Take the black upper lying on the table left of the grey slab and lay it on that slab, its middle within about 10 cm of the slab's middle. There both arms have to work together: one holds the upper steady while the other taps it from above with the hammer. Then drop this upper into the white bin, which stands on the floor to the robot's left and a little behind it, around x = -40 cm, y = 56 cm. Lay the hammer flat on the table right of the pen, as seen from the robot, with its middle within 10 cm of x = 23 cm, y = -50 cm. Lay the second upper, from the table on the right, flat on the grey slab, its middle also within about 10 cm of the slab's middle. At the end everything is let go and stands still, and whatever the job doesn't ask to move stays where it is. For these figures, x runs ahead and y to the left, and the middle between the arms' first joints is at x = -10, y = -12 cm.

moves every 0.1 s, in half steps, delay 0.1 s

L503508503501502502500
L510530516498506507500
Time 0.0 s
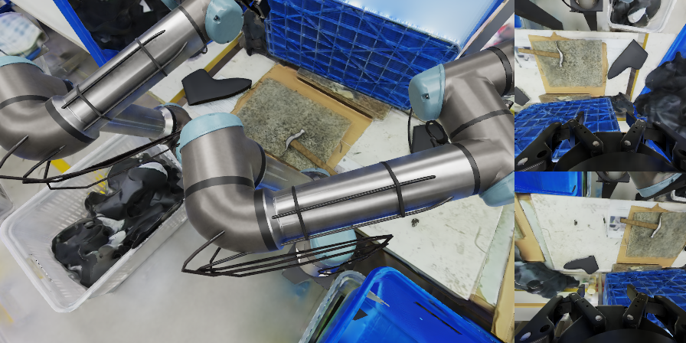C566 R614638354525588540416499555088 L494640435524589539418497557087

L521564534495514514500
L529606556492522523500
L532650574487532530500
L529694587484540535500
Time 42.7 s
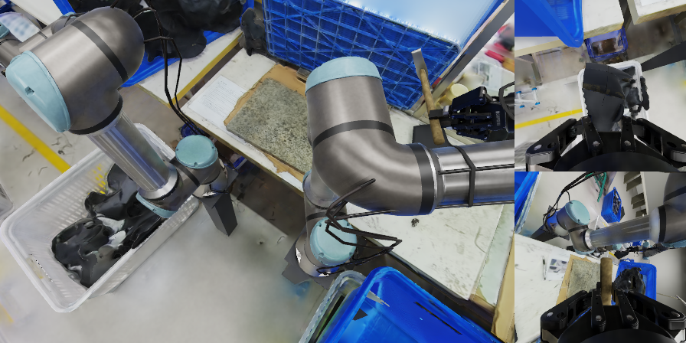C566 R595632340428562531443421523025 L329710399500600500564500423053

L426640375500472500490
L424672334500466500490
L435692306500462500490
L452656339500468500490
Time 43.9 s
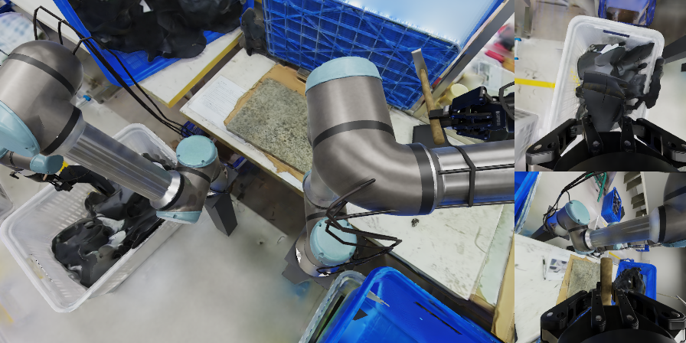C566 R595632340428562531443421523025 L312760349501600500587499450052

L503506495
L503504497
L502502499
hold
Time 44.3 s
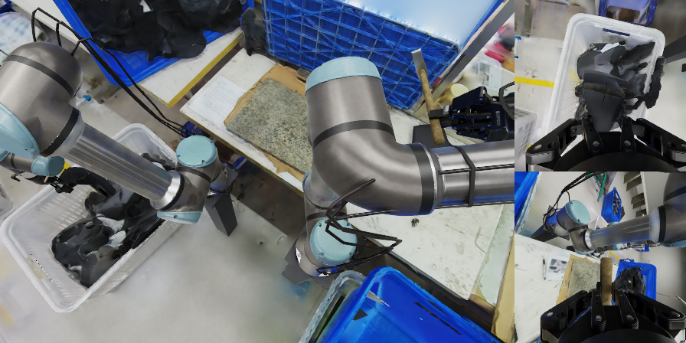C566 R595632340428562531443421523025 L312761347501600500587499451052

hold
L501500502500500500535
L501500502500500500535
L501500502500500500535
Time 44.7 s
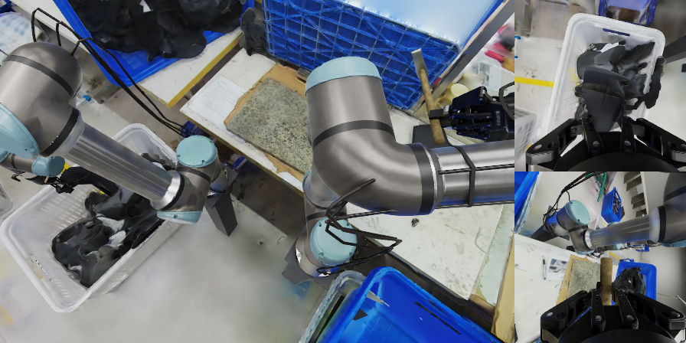C566 R595632340428562531443421523025 L312761347501600500587499451052

L501500502500500500535
L500500500500500500529
L500500500500500500513
hold
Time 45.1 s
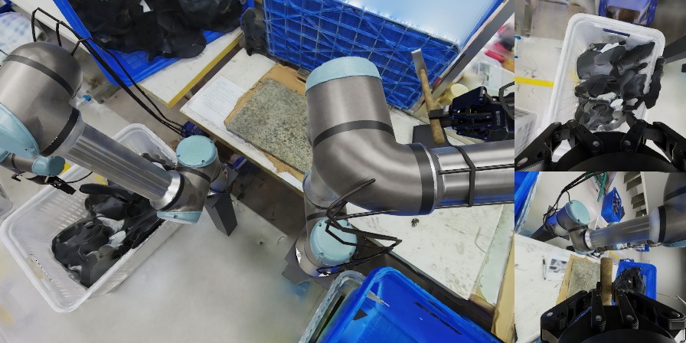C566 R595632340428562531443421523025 L312761348501600500587499451087

hold
hold
hold
hold
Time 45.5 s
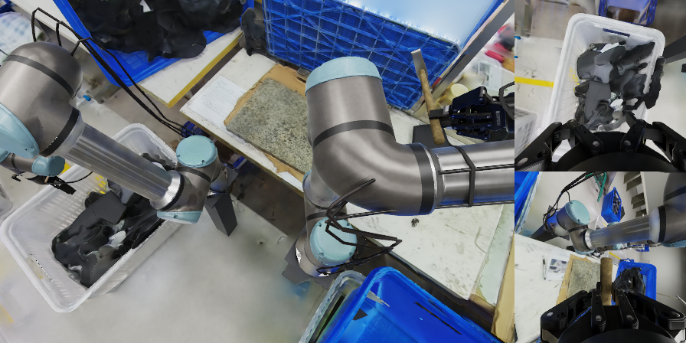C566 R595632340428562531443421523025 L312761348501600500587499451087

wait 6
R506508498
R521532494499502498490
R545568488497504497490
R567612478497508495490
R587656469496510493490
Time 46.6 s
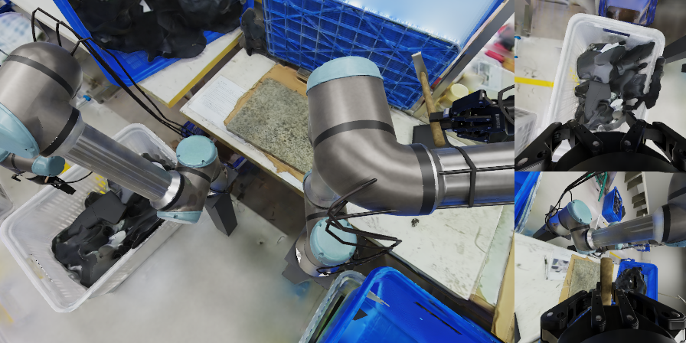C566 R598635339428563531442422524025 L312761348501600500587499451087

R597696460496514491490
R599728451495516489490
R574684460496514491490
R565696456494514491490
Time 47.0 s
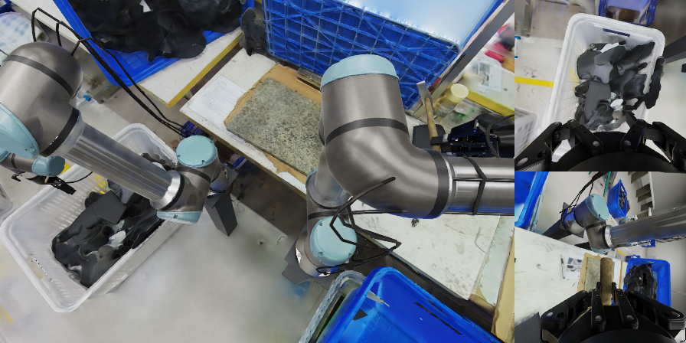C566 R609656335433566533441425528025 L312761347501600500587499451087

R553706451493514489490
R544724447493516489490
R533730444493518489490
R517720448493518489490
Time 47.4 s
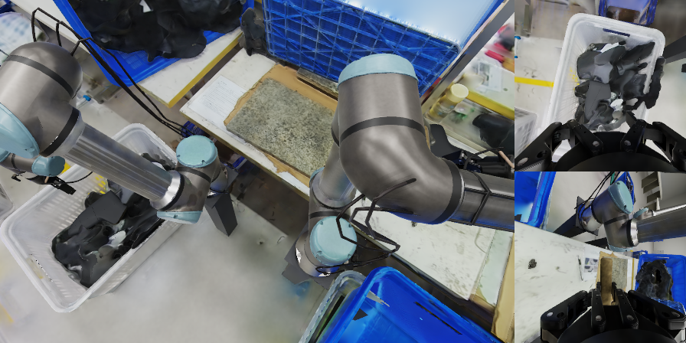C566 R616681330438570536439428534025 L312761347501600500587499451087

R504696453494516491490
R497662464494514491490
R493618473495510495490
R494576483497506497490
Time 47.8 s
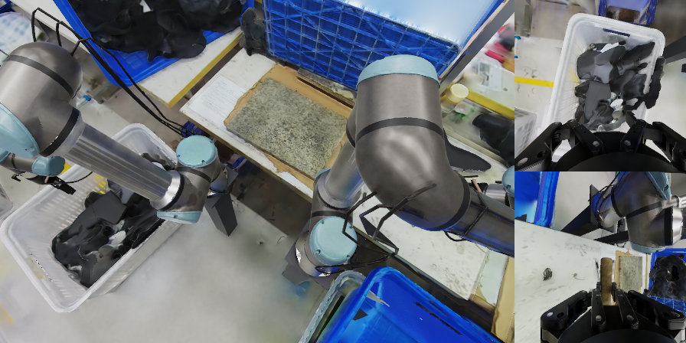C566 R618705324443573538439432540025 L312761347501600500587499451087

R496544491
R497524495
R499512496
R499506498
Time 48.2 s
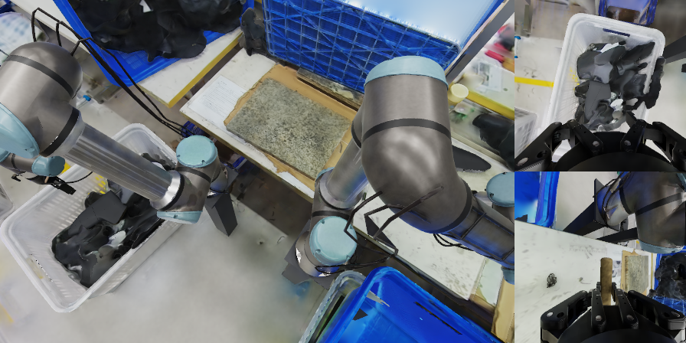C566 R617712322445574538439433542025 L312761347501600500587499451087

hold
hold
hold
hold
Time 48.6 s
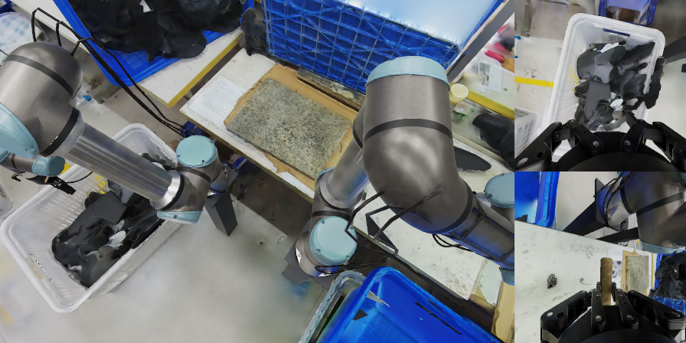C566 R617713322445574538439433542025 L312761347501600500587499451087

hold
R500504500491500488490
R502508499483500475490
R502514499476500465490
R502518499470500458490
R504522499469500454490
R503526497467500453490
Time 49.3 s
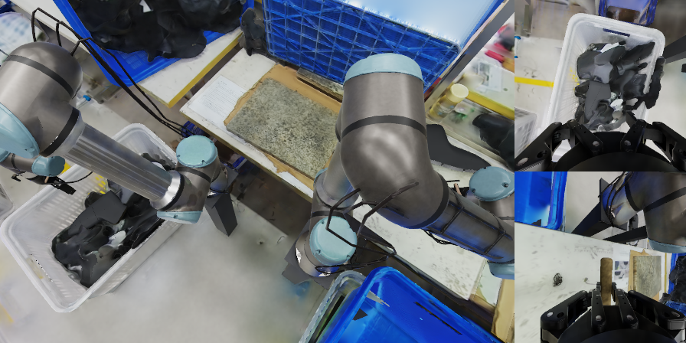C566 R617714322454583531431445547025 L312761347501600500587499451087

R503528497467500453490
R505528497467500453490
R506530498469500452490
R506532498468500450490
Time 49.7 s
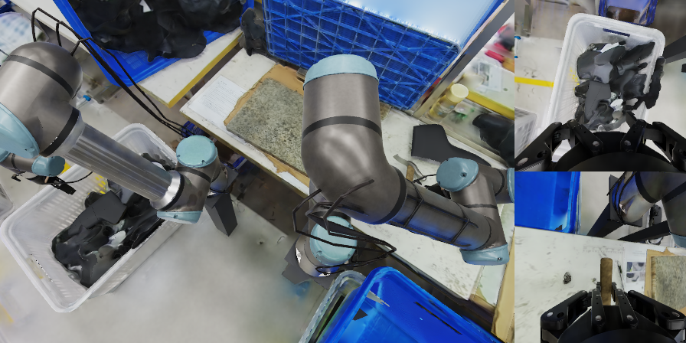C566 R617718322472594519423466553025 L312761347501600500587499451087

R506534498468500450490
R506534498468500450490
R503536497476500463490
R501536498483500474490
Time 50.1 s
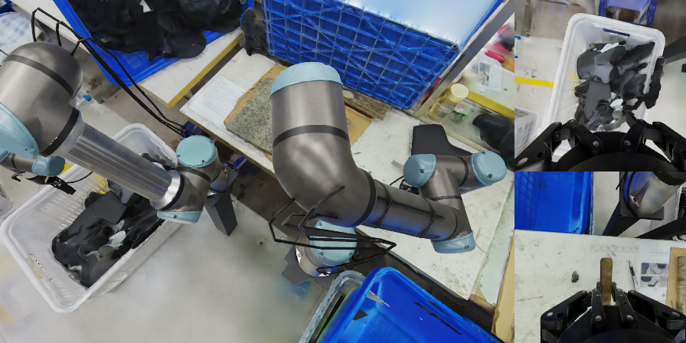C566 R618722321491599506418489556025 L312761347501600500587499451087

R499538498490500486490
R497538497496500493490
R497540497
R497540497
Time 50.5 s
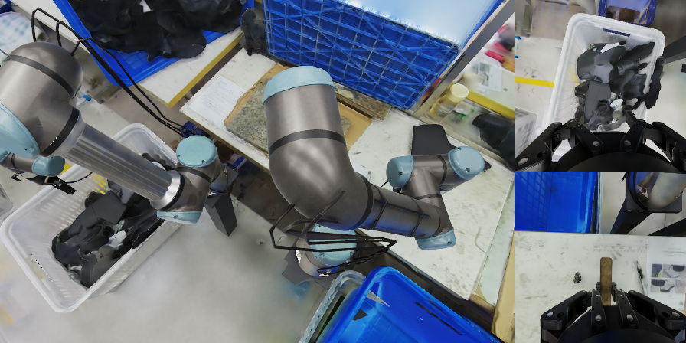C566 R618727321499600500417499556025 L312761347501600500587499451087

R497540497
R497540497
R497538497
R497534497
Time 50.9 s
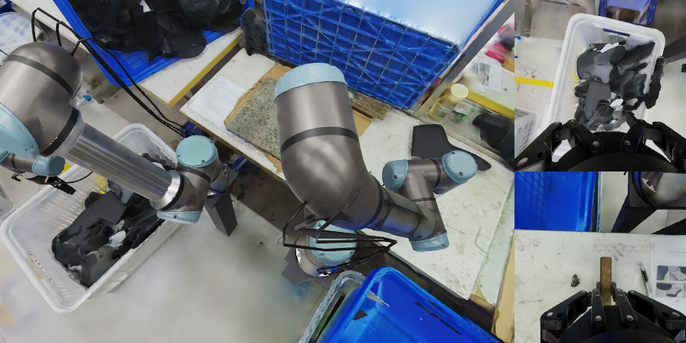C566 R618731321500600500417500556025 L312761347501600500587499451087

R499526498
R499520498
R499512498500500500523
R500508500500500500523
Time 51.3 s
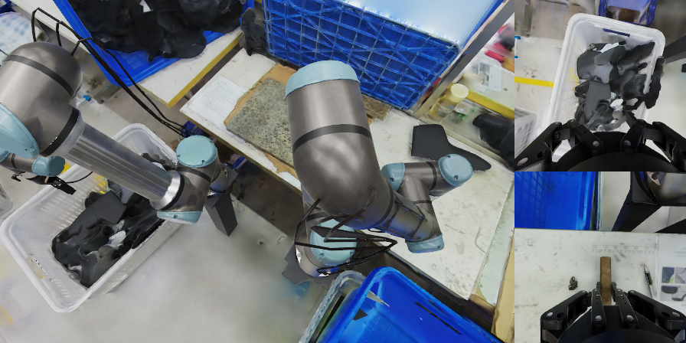C566 R618735320500600500417500556025 L312761347501600500587499451087

R500504500500500500523
R500502500499500498523
R500500500499500498522
R500500500500500500505
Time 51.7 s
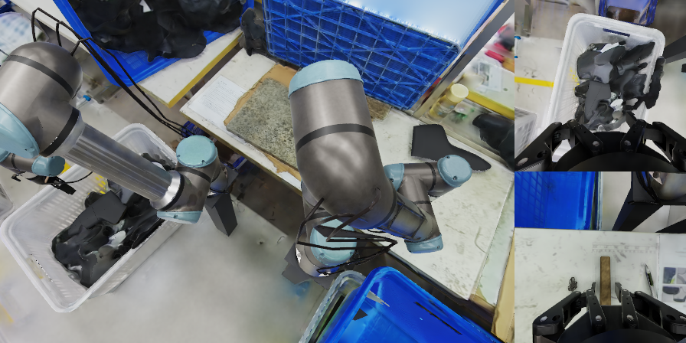C566 R618736320500600500417500556046 L312761347501600500587499451087

hold
hold
hold
hold
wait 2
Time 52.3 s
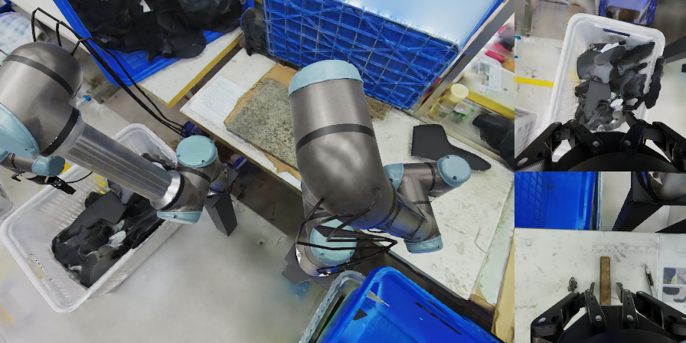C566 R618736320500600500417500556048 L312761347501600500587499451087

hold
R500460500
R500420500
R526396514499500498539
R553382528499502498539
R550408526500502500539
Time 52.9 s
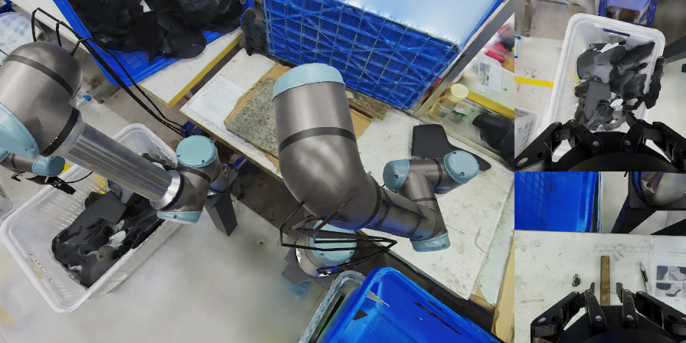C566 R619728321500600500417500556048 L312761347501600500587499451087

R539438521500500500539
R522464513500500500529
R510484508500500500513
R505494503
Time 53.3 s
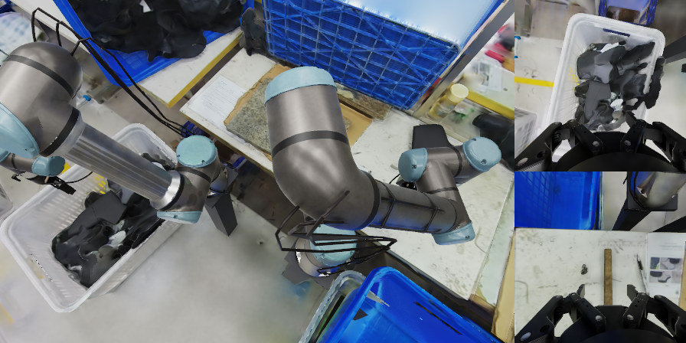C566 R624719323500600500418500557088 L312761347501600500587499451087

hold
hold
R504500501
R516496504500506500500
R534490510500514500500
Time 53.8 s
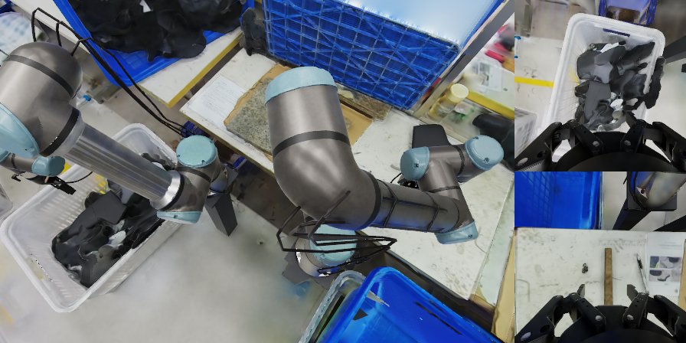C566 R625718324500600500418500557087 L312761347501600500587499451087

R556482516500524500500
R581478524500534500500
R606474532500544500500
R627474541500554500500
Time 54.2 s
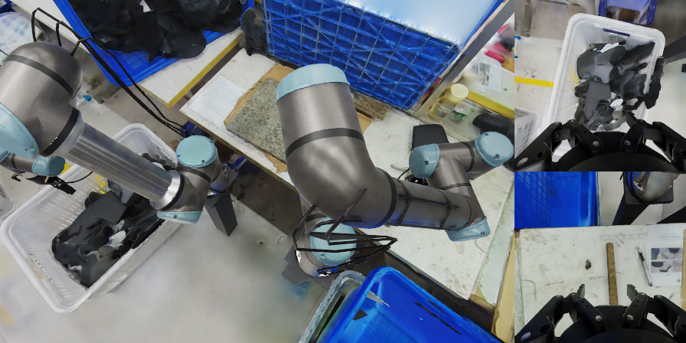C566 R631716326500600500423500564087 L312761347501600500587499451087

R645478549500562500500
R660484557500568500500
R672492567500572500500
R681502575500576500500
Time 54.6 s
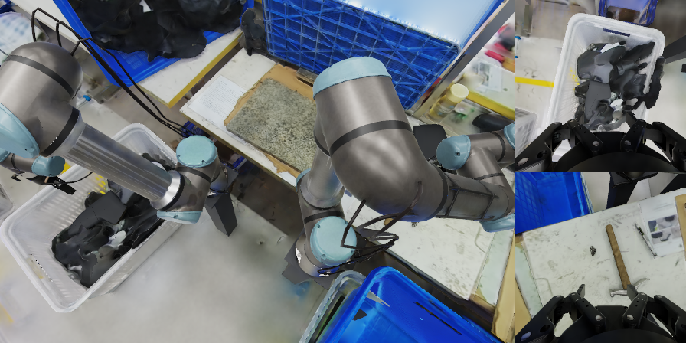C566 R647713331500600500441500581087 L312761347501600500587499451087

R685512582500578500500
R682524587500580500500
R679536592500580500500
R669548592500578500500
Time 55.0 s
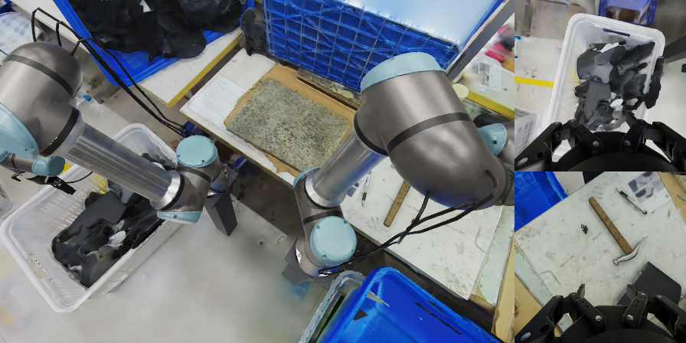C566 R670714341500600500470500595087 L312761347501600500587499451087

R659556593500576500500
R646562590500570500500
R630564586500564500500
R611562578500558500500
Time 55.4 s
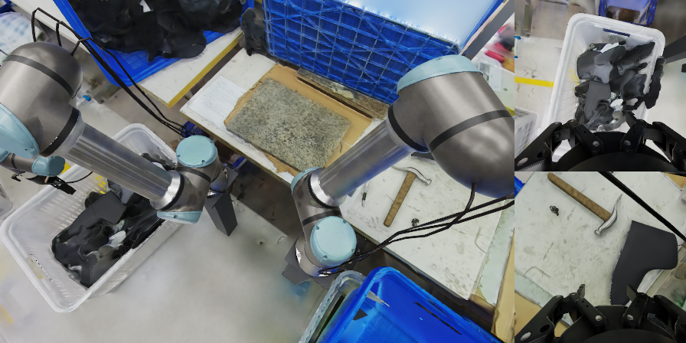C566 R689720352500600500501500600087 L312761347501600500587499451087

R592558567500550500500
R572550554500540500500
R551538538500530500500
R531526525500518500500
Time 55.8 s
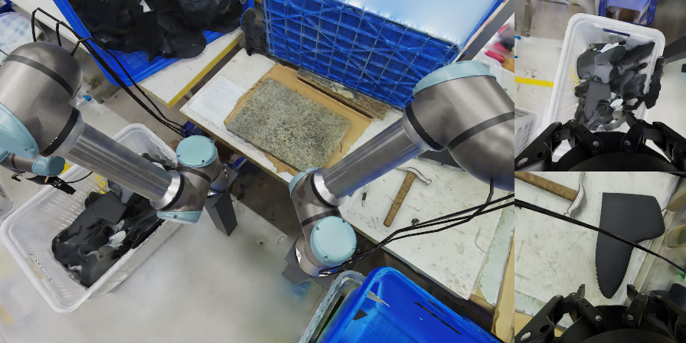C566 R701727361500600500523500597087 L312761347501600500587499451087

R518516514500510500500
R508510506
R502506501
R502504499
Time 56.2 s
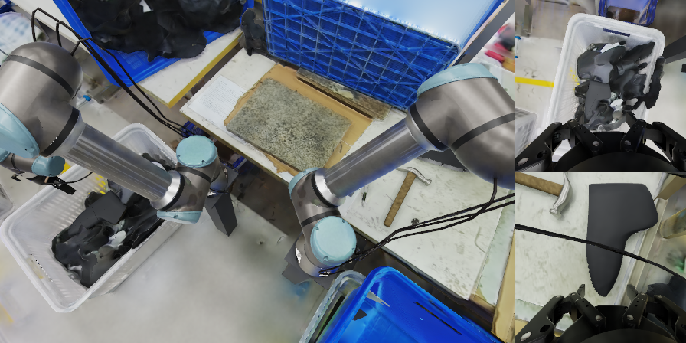C566 R704729363501600500529500596087 L312761347501600500587499451087

hold
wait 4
R498508494501504502500
R499516488499506502500
R499528488499506502500
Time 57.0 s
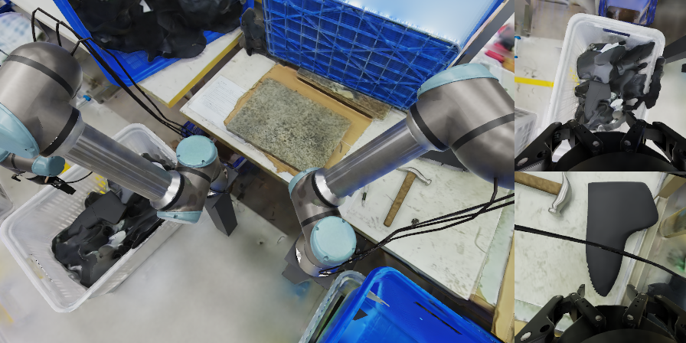C566 R705730363500600500529500596087 L312761347501600500587499451087

R497538490
R497544495
R497548497
R496544499
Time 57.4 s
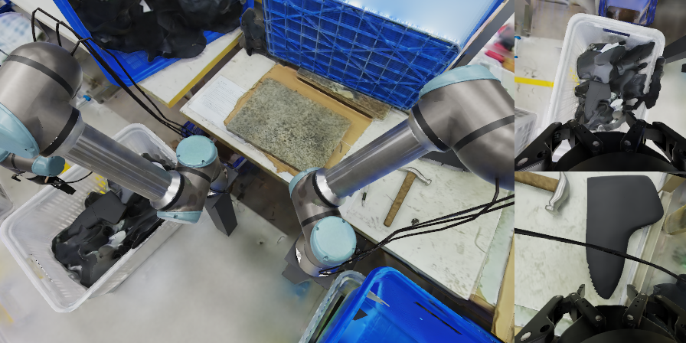C566 R704733362500600500531500595087 L312761347501600500587499451087

R494538500
R494528500
R494520502
R496514501
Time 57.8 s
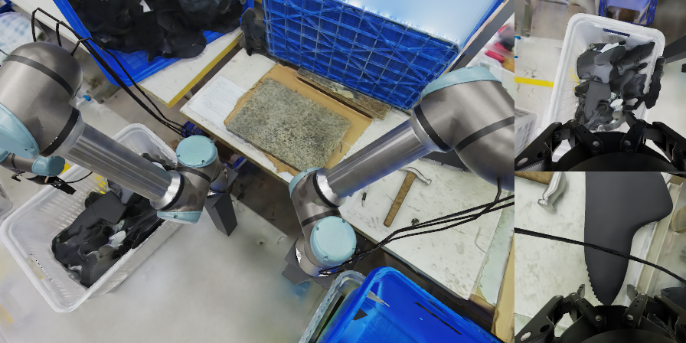C566 R704738362500600500531500595087 L312761347501600500587499451087

R496508501
R496506501500500500460
R498504501500500500460
R498502501500500500460
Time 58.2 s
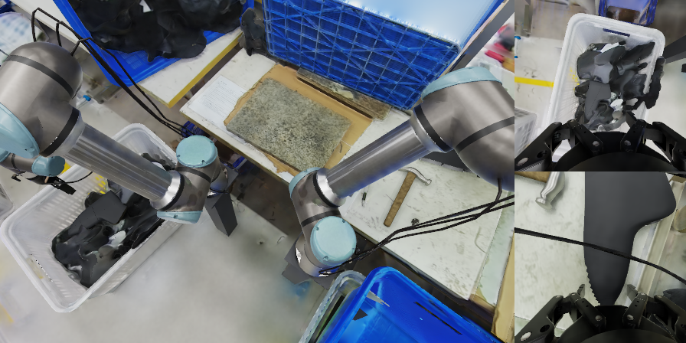C566 R704739362500600500531500595087 L312761347501600500587499451087

hold
R498502501500500500460
R498500501500500500460
R498502499500500500460
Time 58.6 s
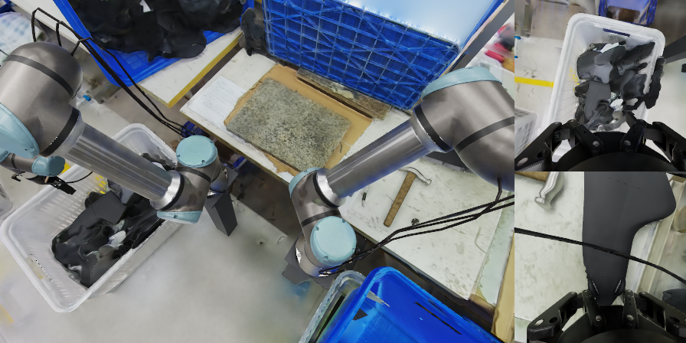C566 R704739362500600500531500595055 L312761347501600500587499451087

R498500499500500500460
R498500499500500500460
hold
hold
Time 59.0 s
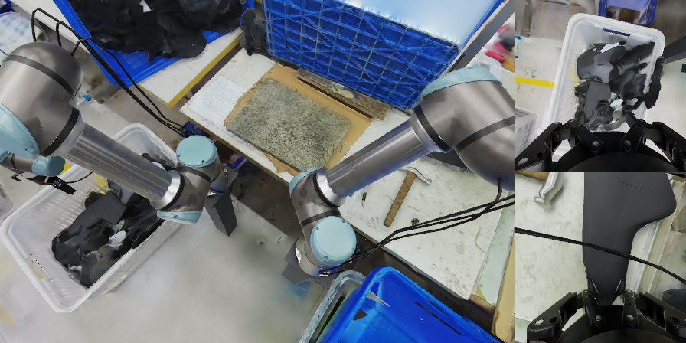C566 R704739362500600500531500595055 L312761347501600500587499451087

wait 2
R498452499
R496402499
R491356496
R488320495
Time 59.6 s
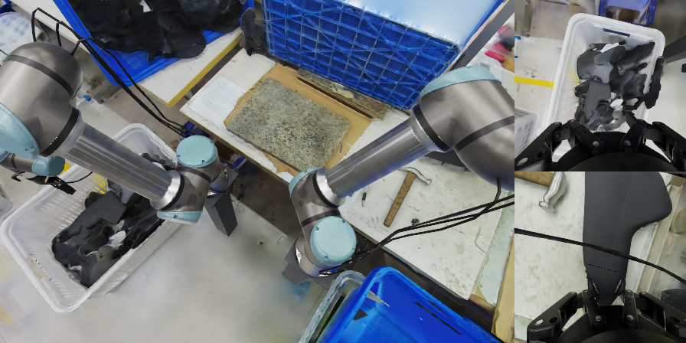C566 R703736362500600500531500595055 L312761347501600500587499451087

R488354495
R473350491
R459348484500502500490
R436340477
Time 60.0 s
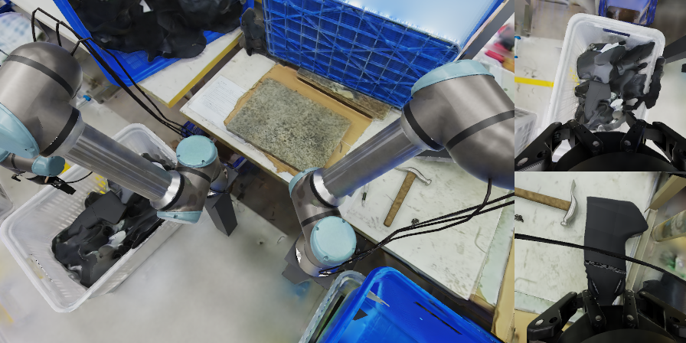C566 R701717361500600500531500595055 L312761347501600500587499451087

R445372479
R431368475500504500490
R415372468
R399364462500506500490
